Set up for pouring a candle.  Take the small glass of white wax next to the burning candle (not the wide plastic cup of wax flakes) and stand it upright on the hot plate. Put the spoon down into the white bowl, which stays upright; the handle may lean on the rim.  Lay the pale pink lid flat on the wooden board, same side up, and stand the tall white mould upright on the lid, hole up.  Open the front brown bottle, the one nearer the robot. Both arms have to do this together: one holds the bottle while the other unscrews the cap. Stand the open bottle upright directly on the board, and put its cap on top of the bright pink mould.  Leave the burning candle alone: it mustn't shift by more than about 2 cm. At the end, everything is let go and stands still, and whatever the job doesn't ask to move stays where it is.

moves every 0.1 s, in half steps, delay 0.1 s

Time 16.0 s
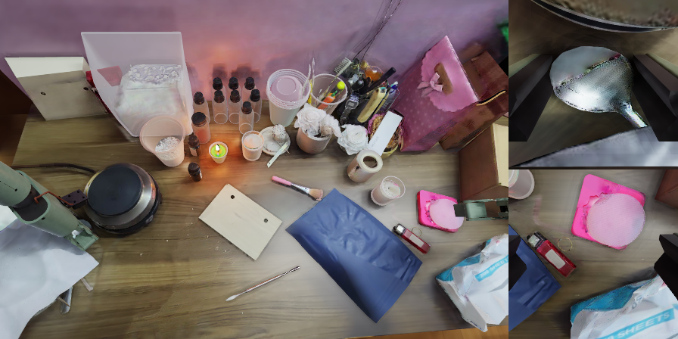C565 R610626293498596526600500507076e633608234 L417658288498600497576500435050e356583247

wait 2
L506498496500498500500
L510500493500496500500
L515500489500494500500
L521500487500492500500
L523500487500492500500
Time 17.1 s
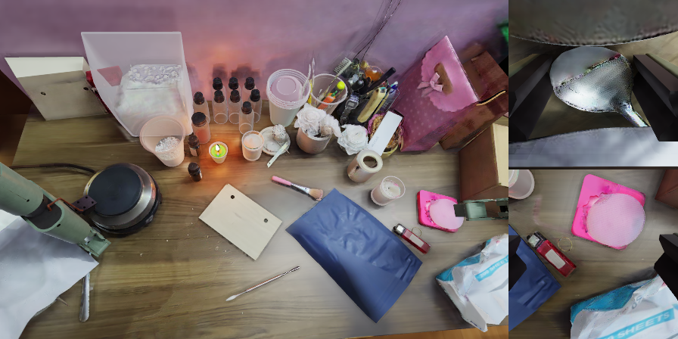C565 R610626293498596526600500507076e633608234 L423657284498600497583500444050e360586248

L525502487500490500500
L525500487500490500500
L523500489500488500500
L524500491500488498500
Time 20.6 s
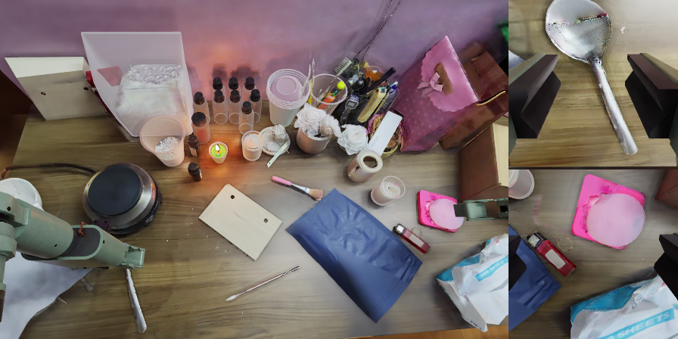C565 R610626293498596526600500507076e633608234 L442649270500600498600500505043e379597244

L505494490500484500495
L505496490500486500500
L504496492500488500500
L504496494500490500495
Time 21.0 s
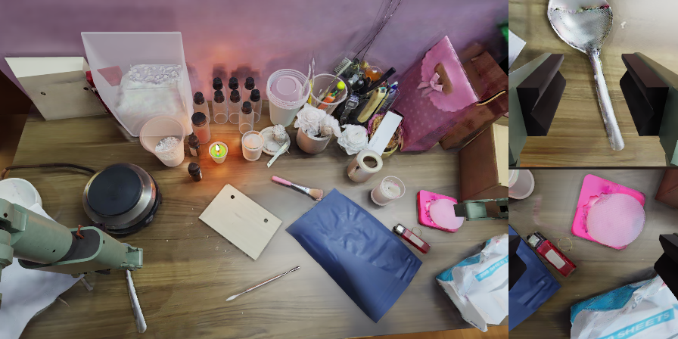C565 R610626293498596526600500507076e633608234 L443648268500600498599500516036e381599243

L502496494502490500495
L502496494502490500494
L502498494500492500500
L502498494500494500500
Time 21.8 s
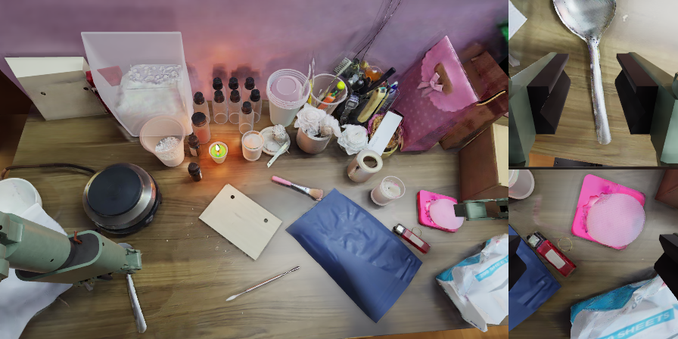C565 R610626293498596526600500507076e633608234 L444647266500600499596500529030e384601240

L502498496500494500500
L502498496500492500500
L502498496500494500500
L502498496502494500500
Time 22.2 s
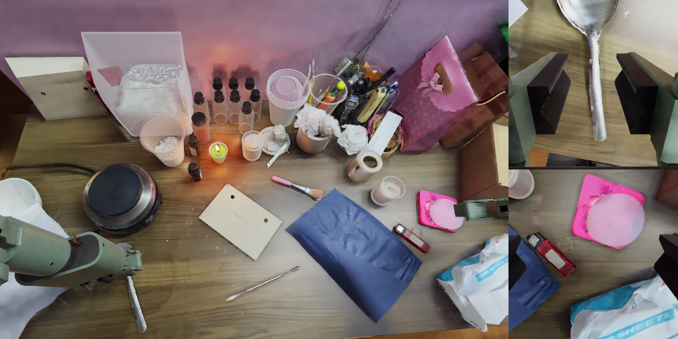C565 R610626293498596526600500507076e633608234 L444646265500600499594500534030e385602239

L502498496502494500500
L502498496500494500500
L502498496
Le508508490
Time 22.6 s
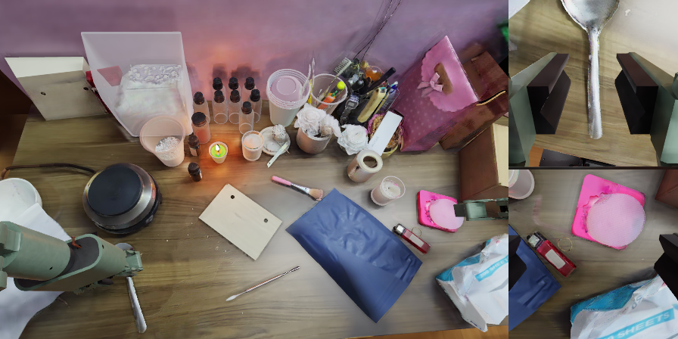C565 R610626293498596526600500507076e633608234 L444646265500600500593500538030e386603238

Le506506492
hold
hold
hold
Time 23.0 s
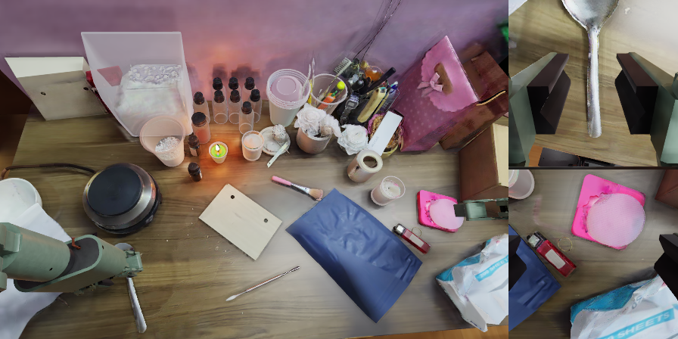C565 R610626293498596526600500507076e633608234 L444646264500600500593500538030e387604237

L500504500500498500495
L500510502500498500495
L500518502
L500524500
L498526500
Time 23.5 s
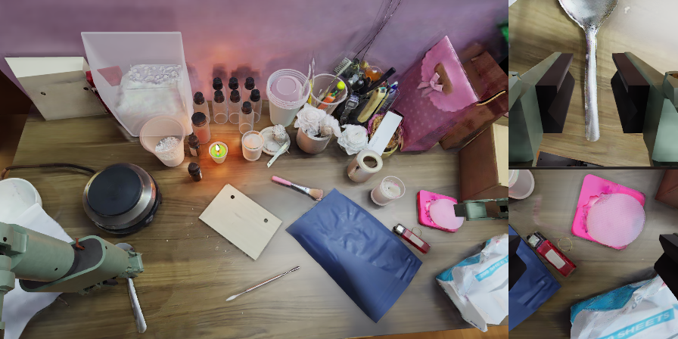C565 R610626293498596526600500507076e633608234 L445648264500600500592500539025e387604236

L498524500
L500524500
L500526500
L500524500
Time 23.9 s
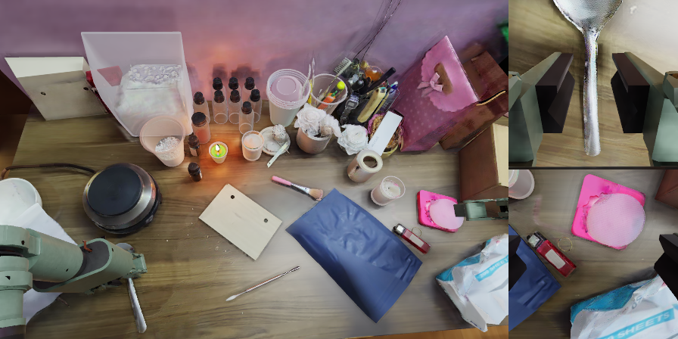C565 R610626293498596526600500507076e633608234 L445653265500600500592500539025e385605234

L498522500
L500514500500500500494
L500508498500500500494
L500502500500500500488
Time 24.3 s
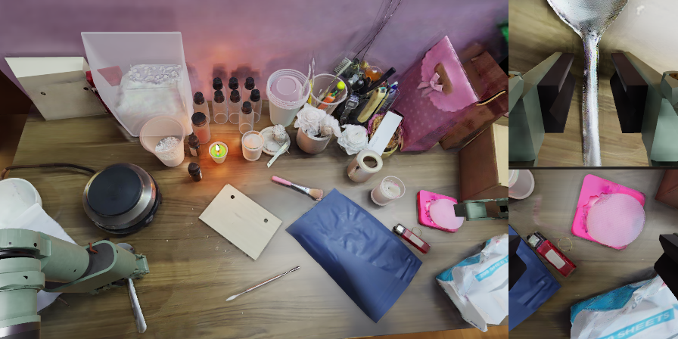C565 R610626293498596526600500507076e633608234 L445657265500600500592500539021e384606233

L500500500500500500489
L500500500500500500491e504506492
L500500500500500500494
L500502500500498500495
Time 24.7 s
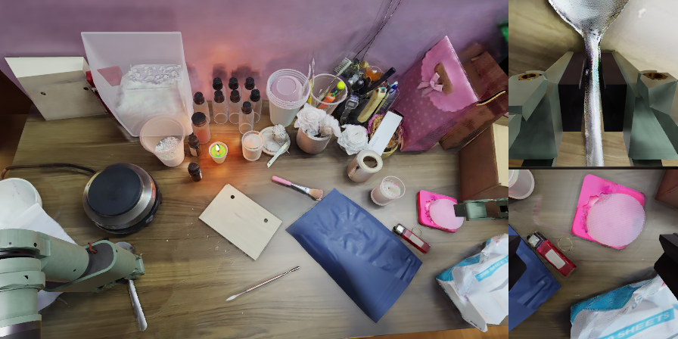C565 R610626293498596526600500507076e633608234 L444657265500600500592500539009e384606232

L500500500500500500495
L498496500500500500504
L500496500
L500490500
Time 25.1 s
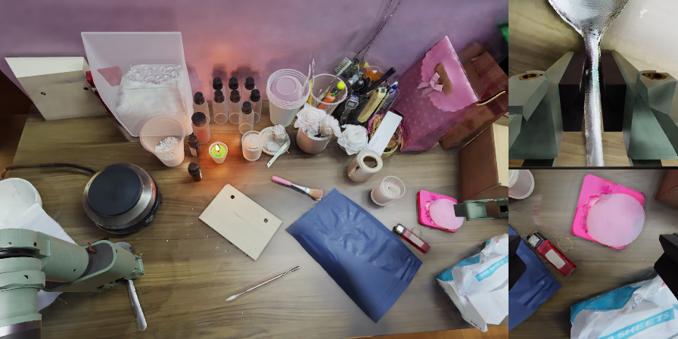C565 R610626293498596526600500507076e633608234 L444657265500600500592500539009e384606232

L500484500
L498478498
L496474498
L492476496
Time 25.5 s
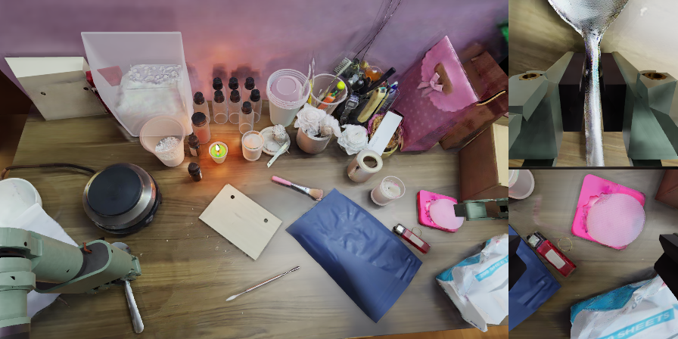C565 R610626293498596526600500507076e633608234 L444654264500600500592500539009e385606233

L488476493
L486476493
L486478493
L488478491
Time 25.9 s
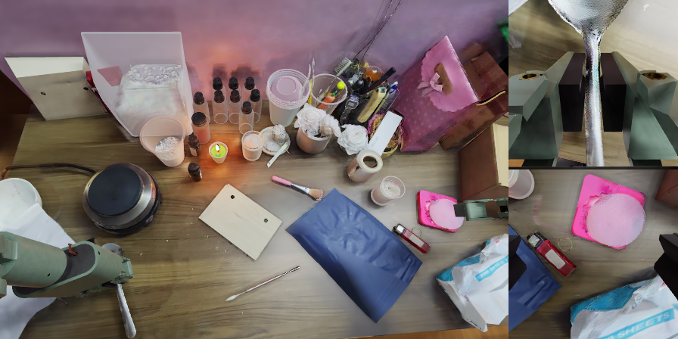C565 R610626293498596526600500507076e633608234 L442649263500600500592500539009e385605234

L486478491
L486478493
L486478493e510506495
L486476493e512506493
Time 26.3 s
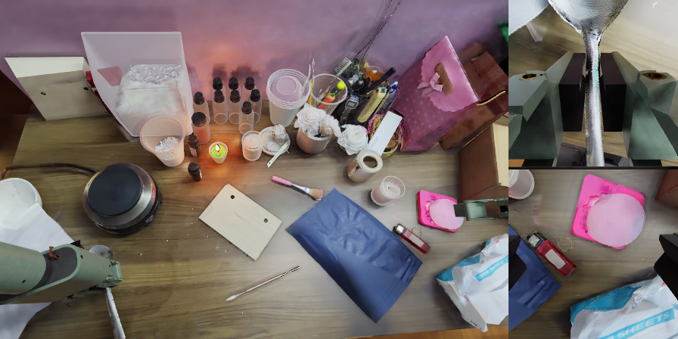C565 R610626293498596526600500507076e633608234 L439644261500600500592500539009e384605234

L488476491
L490482493
L492486496
L496492498
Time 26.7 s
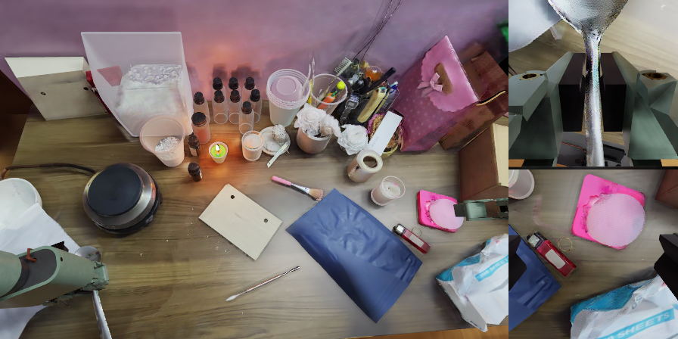C565 R610626293498596526600500507076e633608234 L436640260500600500592500539009e385606233

hold
hold
hold
L491498516502490500500e500498502
L467490560504464500500e495494512
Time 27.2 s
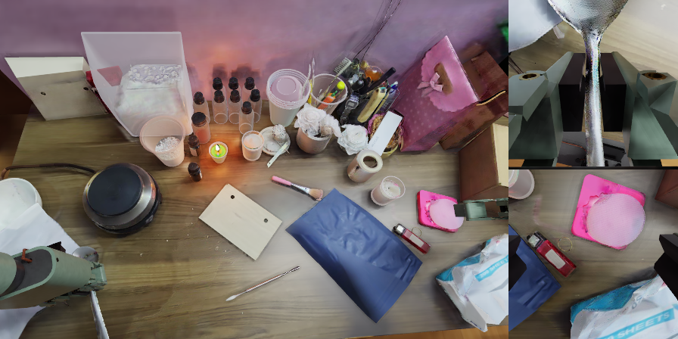C565 R610626293498596526600500507076e633608234 L435639260500600500592500540009e385605234

L432478609508432502500e493486524
L399470635510408503500e490480532
L373466636506394500500e488478535
L360466619502388496500e488476535
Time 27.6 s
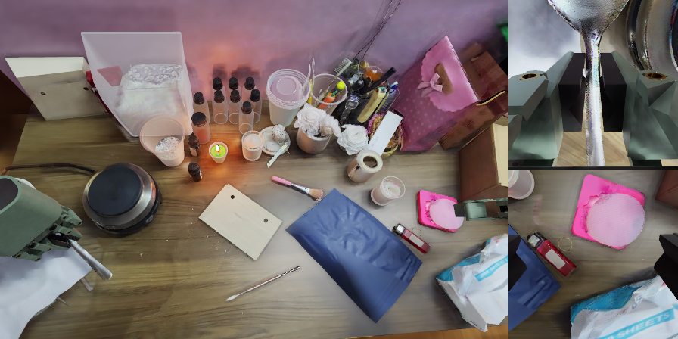C565 R610626293498596526600500507076e633608234 L419634282498600504557498582009e384603238

L363472591500392494500e490478534
L379482562496406494500e492480530
L410490535494430494500e497484524
L449494517496458496500e499490516
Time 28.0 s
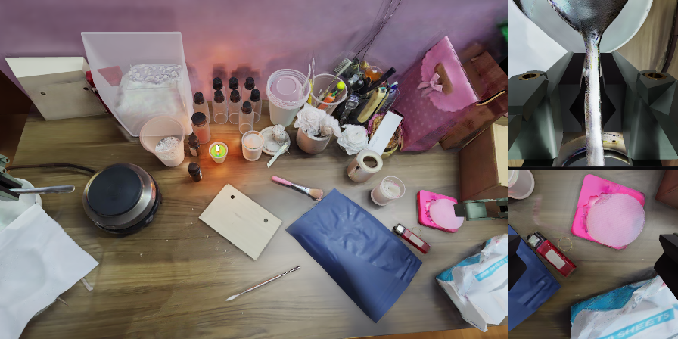C565 R610626293498596526600500507076e633608234 L393630299499600501486499599009e382599245

L482498507498484498500e500496506
L496500502
hold
hold
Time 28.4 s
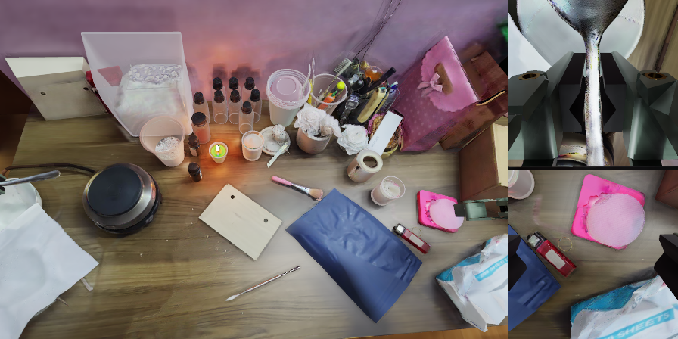C565 R610626293498596526600500507076e633608234 L388629301500600500474500596009e382598246

hold
L500506500502500494500
L502512500505500486500
L502518498507500476500
L502522500508500470500
L500526500508500470500
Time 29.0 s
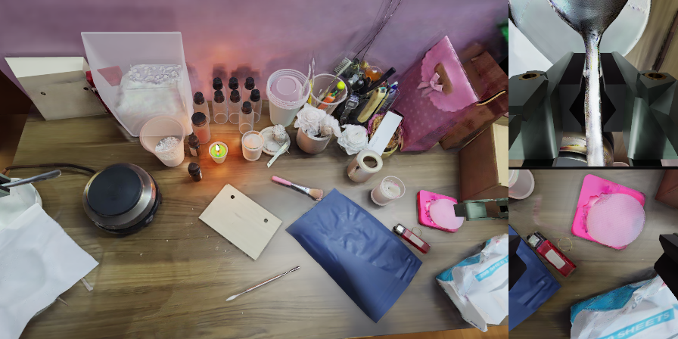C565 R610626293498596526600500507076e633608234 L389632301513599504474500597009e380600242

L502526500510500470500
L502524498510500470500
L500524498508500470500
L500524500507498474500
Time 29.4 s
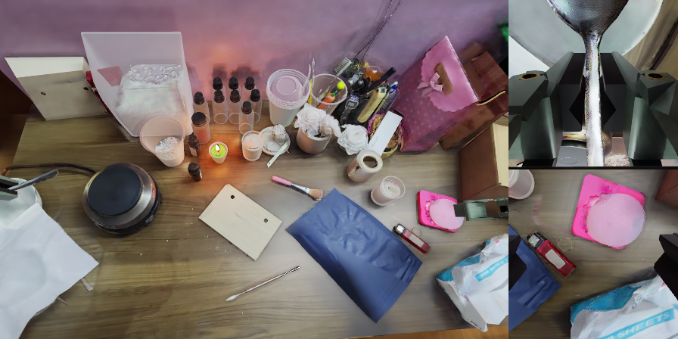C565 R610626293498596526600500507076e633608234 L389637301535593510474499597009e377605235

L502524500507498476500
L502526498503500484500
L500526498500500492500
L500522500
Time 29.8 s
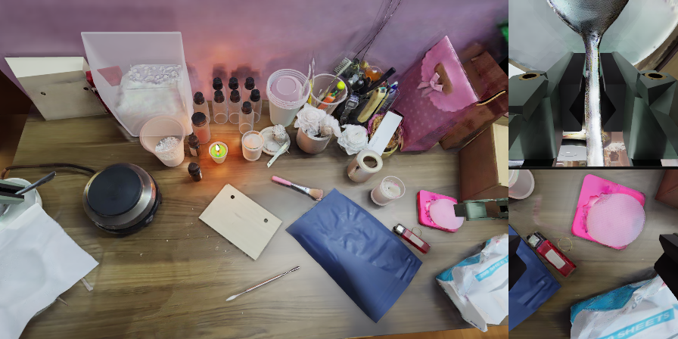C565 R610626293498596526600500507076e633608234 L389642301547587514474499596009e375607229

L500520500
L500514500
L500508498
L500502498500500500514
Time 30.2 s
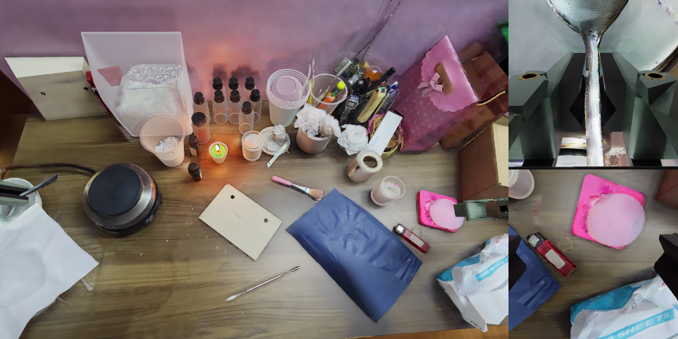C565 R610626293498596526600500507076e633608234 L389645301548587514474499596009e375608227

L500500500500500500512
L500500500500500500510
hold
hold
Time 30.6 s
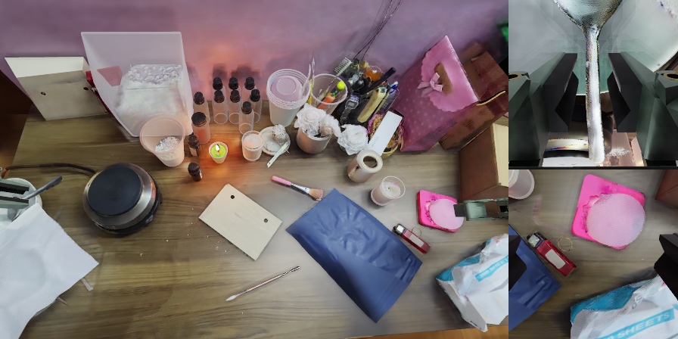C565 R610626293498596526600500507076e633608234 L389645301548587514474499596020e375608227

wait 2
L496494500
L494488500
L490482497500500502500
L488478497500500506500
L490476497497500512500
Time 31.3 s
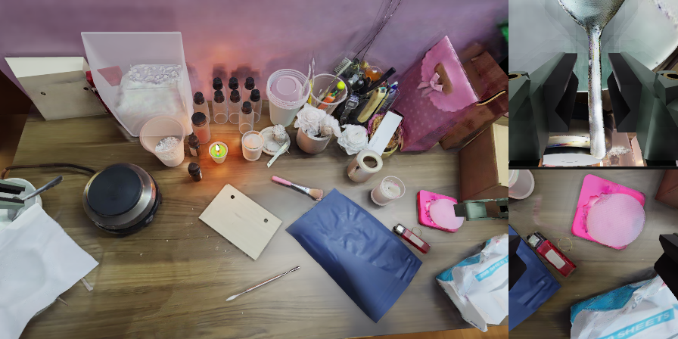C565 R610626293498596526600500507076e633608234 L388643300547587514474499596020e374608228

L492476498495500518500
L492474500493500526506
L494474500490500532506
L496472500490500536508
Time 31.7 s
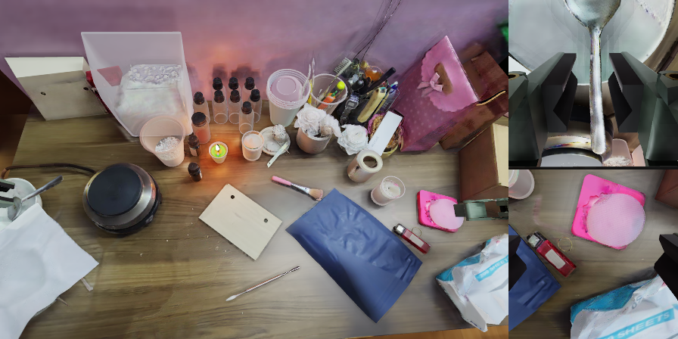C565 R610626293498596526600500507076e633608234 L386638300533594510473500596022e375605233

L496472500490500536505
L496474500490502536507
L496474502490502536505
L496472500490500536507
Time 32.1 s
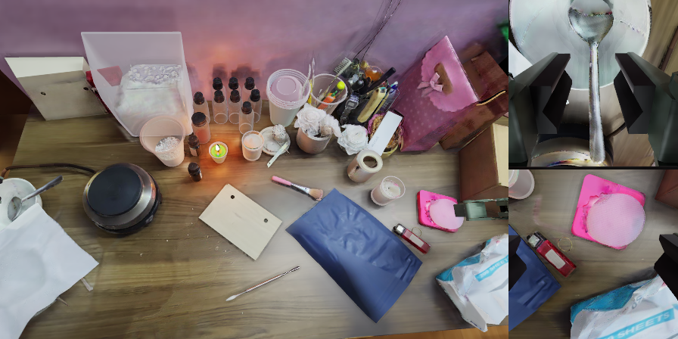C565 R610626293498596526600500507076e633608234 L384632300507600502473500596030e378600242

L494472500492500536505
L496472500490500536507e512472535
L496472500490500536505e514470537
L496476502492502530505
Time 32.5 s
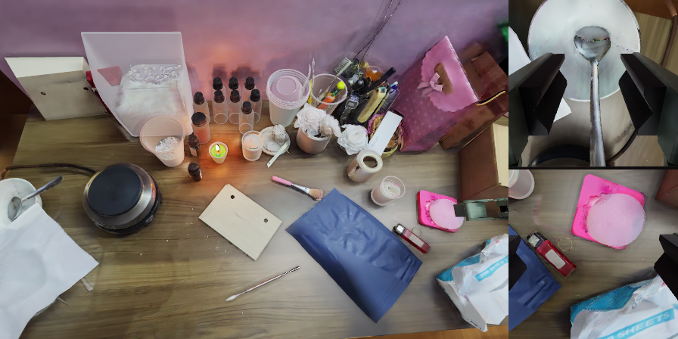C565 R610626293498596526600500507076e633608234 L384627299481598495473500596036e382595249

L498480502493500524500
L498490500497500512500
hold
hold
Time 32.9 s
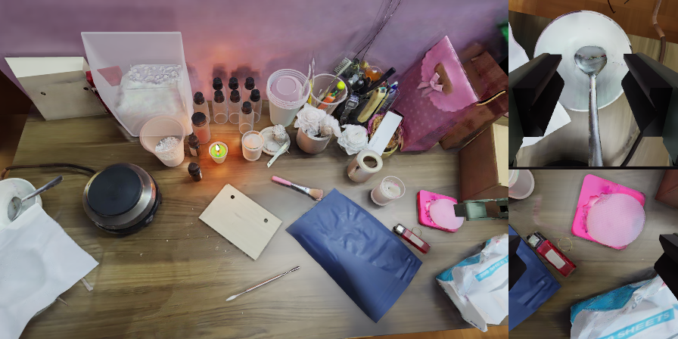C565 R610626293498596526600500507076e633608234 L383624300468594491474500596039e385591253

hold
hold
L504498504500502502500e502498502
L511496515504508504500e506496506
L523492527508516506500e508494506
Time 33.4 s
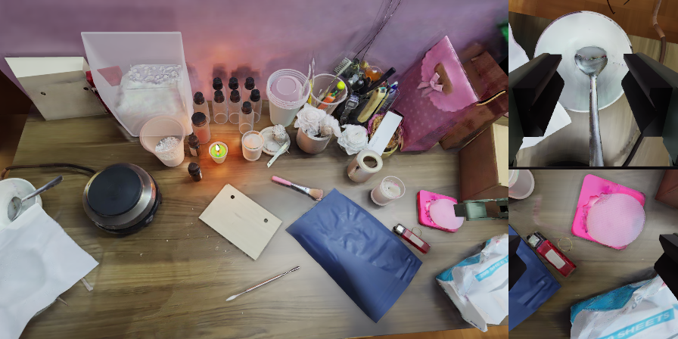C565 R610626293498596526600500507076e633608234 L383624300466594492475499597039e385591253

L538488540511522511500e511490511
L553484551515530515500e517486515
L567482556517538517500e519484515
L581480558517544519500e523484517
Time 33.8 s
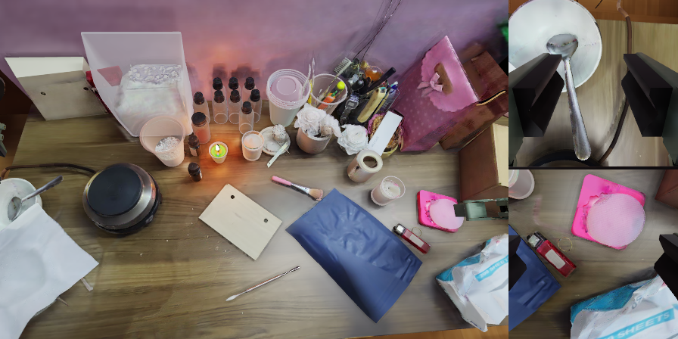C565 R610626293498596526600500507076e633608234 L392621309458590507494489599039e387589256

L595480557519548519500e527482517
L610484552519552521500e529482518
L622490544517556523500e533480518
L631494533517558523500e533480516
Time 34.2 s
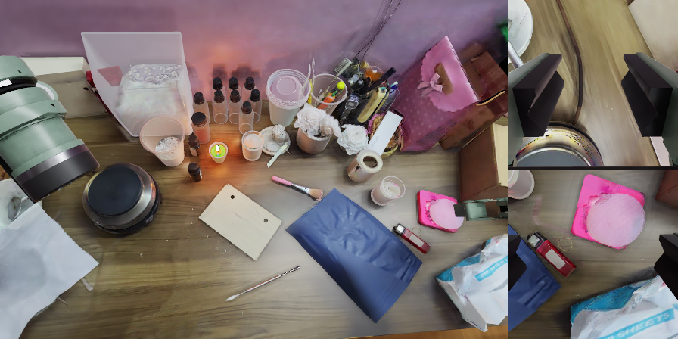C565 R610626293498596526600500507076e633608234 L413618320453581536532478592039e393585259

L635502519515558523500e533482514
L634512505513558523500e535482514
L633520493511558523500e533484512
L623528480509556524500e534486510
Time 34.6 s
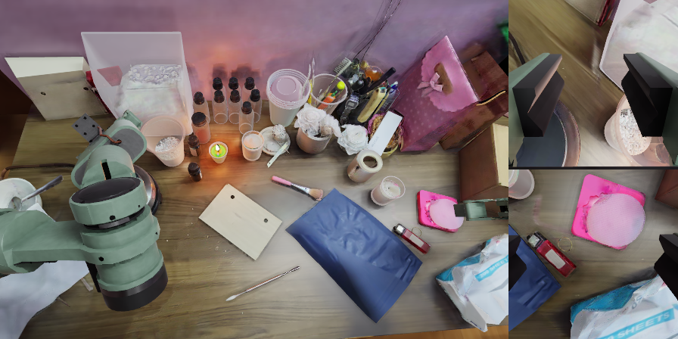C565 R610626293498596526600500507076e633608234 L441619324462568562571479567039e400582262

L612536472507554524500e532486508
L598540465505548522500e528488505
L580542462503542520500e526490503
L564540463501536516500e520492503
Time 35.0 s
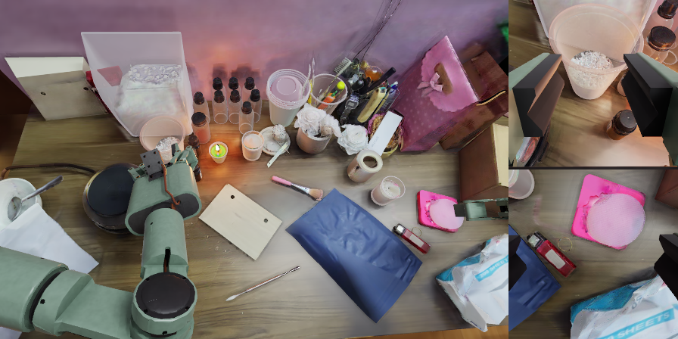C565 R610626293498596526600500507076e633608234 L463627318477560577593491535039e407579264

L548536466501530514500e514494503
L531528476501522510500e512496501
L517516485500512506500e508498500
L506506494e504500500
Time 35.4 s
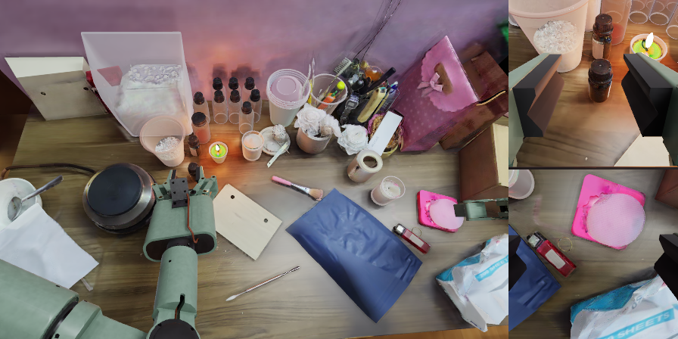C565 R610626293498596526600500507076e633608234 L472634312488558581599499516039e409578264

hold
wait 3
L500506502504500500500
L500512502508500502500
L502518504510500503500
